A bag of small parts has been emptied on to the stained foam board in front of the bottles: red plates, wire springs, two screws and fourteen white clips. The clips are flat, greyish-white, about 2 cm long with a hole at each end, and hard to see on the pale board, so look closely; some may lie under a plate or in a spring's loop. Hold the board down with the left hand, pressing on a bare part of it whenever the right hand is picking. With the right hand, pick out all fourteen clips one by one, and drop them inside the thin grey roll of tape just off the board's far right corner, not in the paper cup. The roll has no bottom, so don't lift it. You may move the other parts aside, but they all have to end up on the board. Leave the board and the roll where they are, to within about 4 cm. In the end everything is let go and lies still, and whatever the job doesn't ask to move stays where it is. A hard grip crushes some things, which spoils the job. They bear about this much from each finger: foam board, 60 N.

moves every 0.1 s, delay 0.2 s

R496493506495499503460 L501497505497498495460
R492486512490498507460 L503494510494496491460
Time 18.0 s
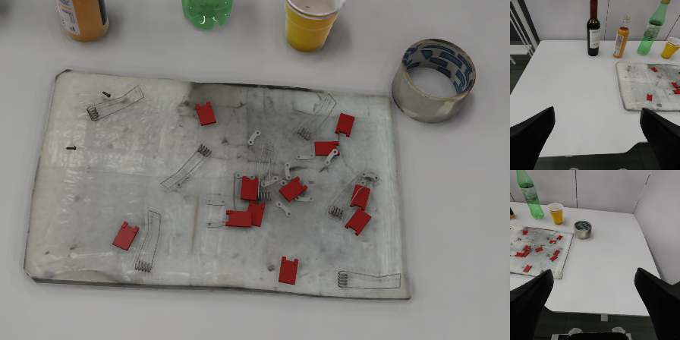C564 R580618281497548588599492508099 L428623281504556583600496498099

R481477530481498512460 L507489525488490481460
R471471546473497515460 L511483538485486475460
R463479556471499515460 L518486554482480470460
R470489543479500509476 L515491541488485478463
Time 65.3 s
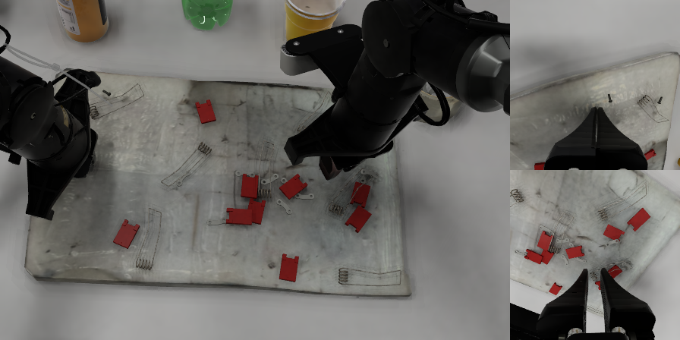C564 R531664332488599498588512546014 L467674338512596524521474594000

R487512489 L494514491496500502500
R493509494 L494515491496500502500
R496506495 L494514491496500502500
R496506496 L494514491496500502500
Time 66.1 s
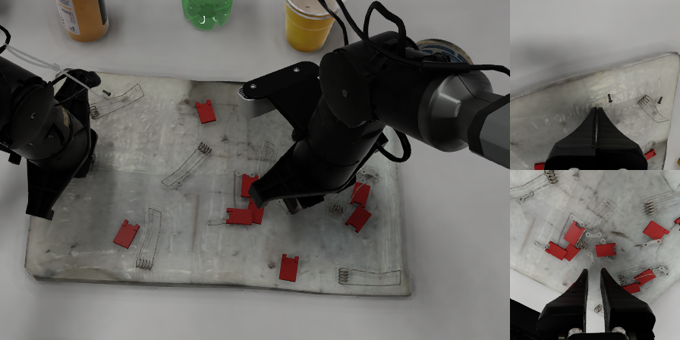C564 R524667326486599498585513552014 L467674338512596524521474594000

R499502498 L494514491496500502500
L494514491496500502500
L494514491496500502500
L494514491496500502500
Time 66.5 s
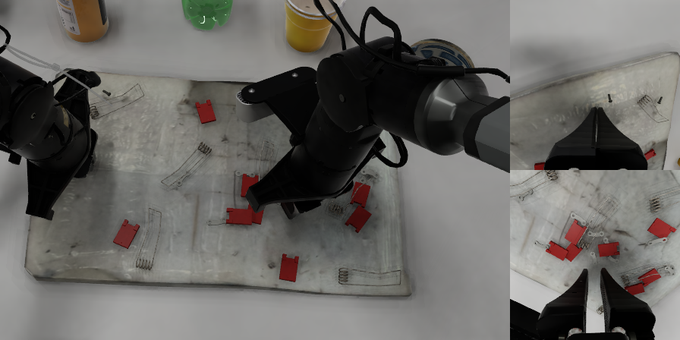C564 R524668325486599497585513551014 L467674338512596524521474594000

R498505500501492499500 L494514491496500502500
R496510499501485498500 L494514491496500502500
R496513500501486498500 L494514491496500502500
R498512501501491499500 L494514491496500502500
R499509504502496500500 L494514491496500502500
R500508504502497500500 L494514491496500502500
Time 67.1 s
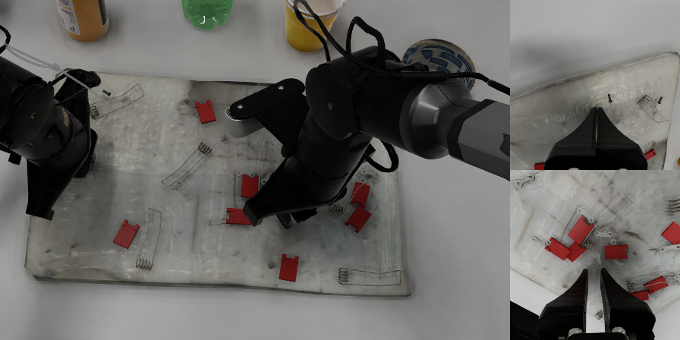C564 R523672324488599495580513558014 L467674338512596524521474594000

R501510502 L494514491496500502500
R501513501 L494514491496500502500
R501509501 L494515491496500502500
R502508501 L494515491496500502500
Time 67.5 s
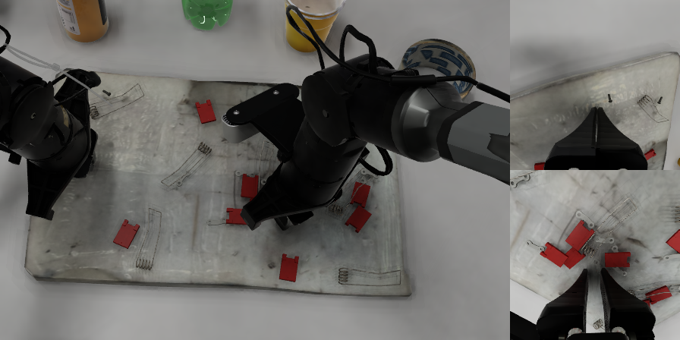C564 R522674324487599496579512560014 L467674338512596524521474594000

R502507501500499499486 L494515491496500502500
R502507500500498499486 L494514491496500502500
R502508500 L494514491496500502500
R503508499 L494514491496500502500
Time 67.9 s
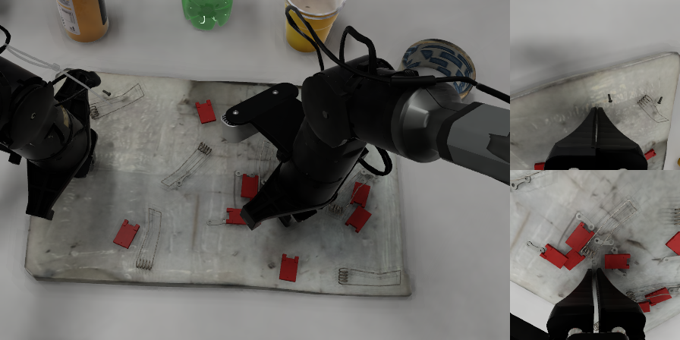C564 R522675325487599497579512560001 L467674338512596524521474594000

R503508499 L494514491496500502500
R503508500 L494514491496500502500
R503508499 L494514491496500502500
R503508499 L494514491496500502500
R503508500 L494514491496500502500
R503508500 L494514491496500502500
R503508499 L494514491496500502500
R503508499 L494514491496500502500
R503508500 L494514491496500502500
R503508500 L494514491496500502500
R503500499499501499500 L494514491496500502500
R503491500499504499500 L494514491496500502500
R505482503498514500514 L494514491496500502500
R507472506497523501514 L494514491496500502500
R504481506498520502510 L494514491496500502500
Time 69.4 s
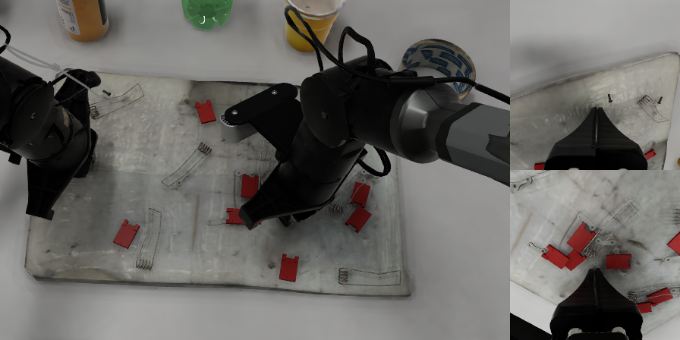C564 R522674324487599497580513558002 L467674338512596524521474594000

R501494505499514502500 L494514491496499502500
R500500502499507501500 L494514491496500502500
R501500502500503501500 L494514491496500502500
R502500502 L494513491496500502500
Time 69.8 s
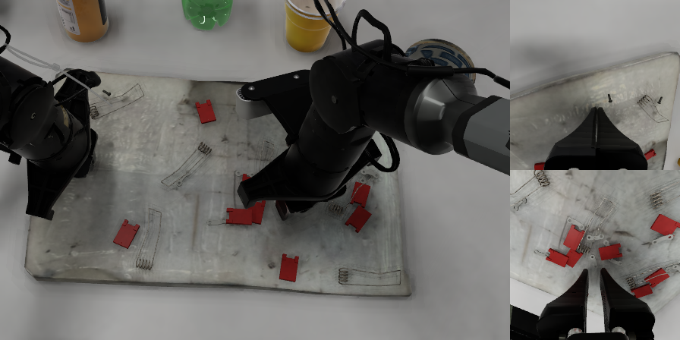C564 R522670325486599497590515542013 L467674338512596524521474594000

R502500502 L494513491496500502500
R502500502 L494513491496500502500
R502500502 L494513491496500502500
R502500502 L494513491496500502500
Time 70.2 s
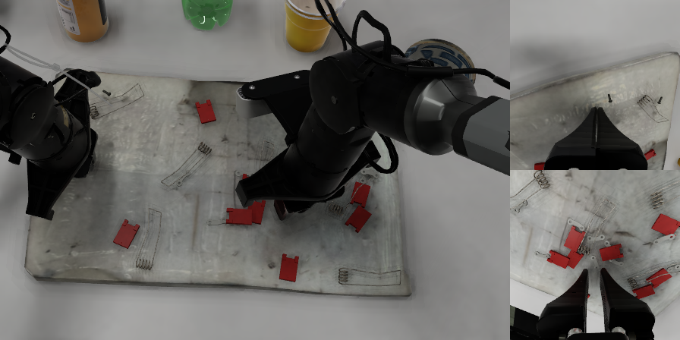C564 R522670325485599497590515541013 L467674338512596524521474594000

L494513491496500502500
L494513491496500502500
L494513491496500502500
L494512491496500502500
R499501498500496500500 L494512491496500502500
R498502495501492500500 L494512491496500502500
R498506495501493500500 L494512491496500502500
R498509496500495500500 L494512491496500502500
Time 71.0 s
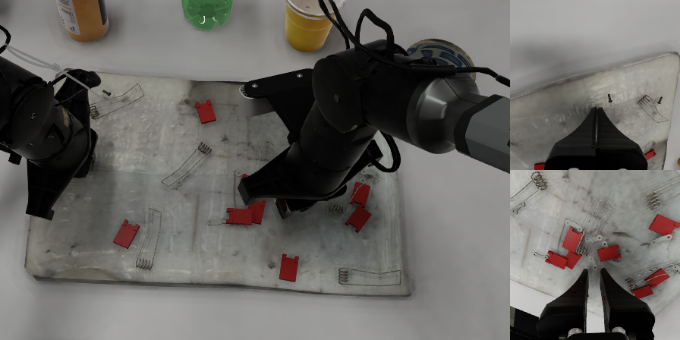C564 R522670325485599497590515541013 L467674338512596524521474594000

R498510498500497500500 L494512491496500502500
R498511498 L494512491496500502500
R498513498 L494512491496500502500
R498514498 L494512491496500502500
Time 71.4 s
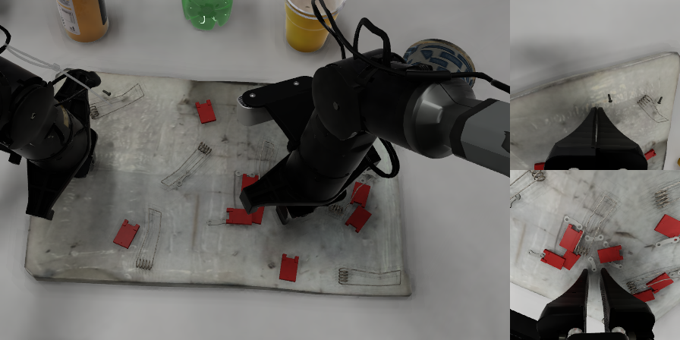C564 R523673325485599496588515544013 L467674338512596524521474594000

R498510498 L494512491496500502500
R497508498 L494512491496500502500
R498508498500498500487 L494512491496500502500
R498508498500498500487 L494512491496500502500
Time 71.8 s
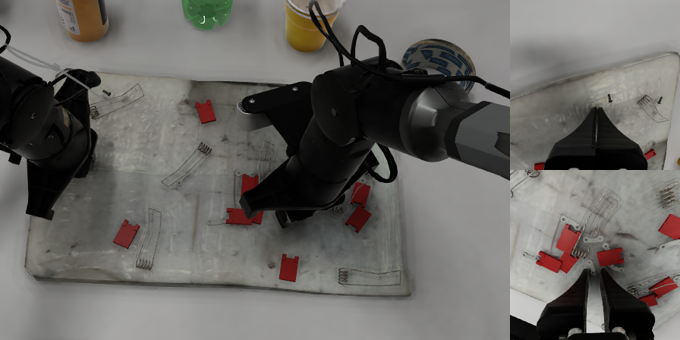C564 R523675325485599497588515544013 L467674338512596524521474594000

R498508498500498500494 L494512491496500502500
R498508497500498500494 L494512491496500502500
R497508497500498499494 L494512491496500502500
R497508497 L494512491496500502500
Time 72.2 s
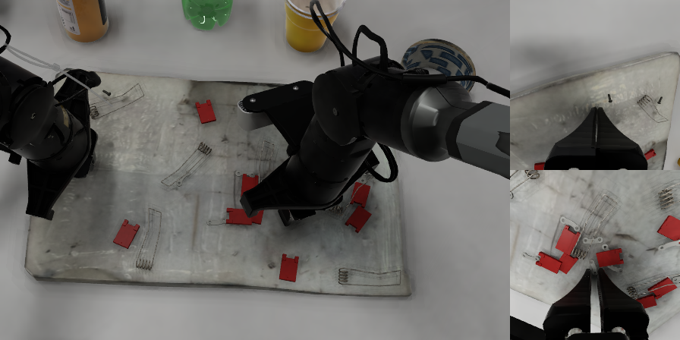C564 R523675325484599497588515545007 L467674338512596524521474594000

R498508497 L494512491496500502500
R498508498 L494512491496500502500
R498508498 L494512491496500502500
R498508498 L494512491496500502500
R498508498 L494512491496500502500
R498508498 L494512491496500502500
R498508498 L494512491496500502500
R499500498 L494512491496500502500
R499493498 L494512491496500502500
R503475502 L494512491496500502500
R508457506 L494512491496500502500
R525455524502497497494 L494512491496500502500
R544464541504497495494 L494512491496500502500
R558477552506496493494 L494512491496500502500
R563484555506494491494 L494512491496500502500
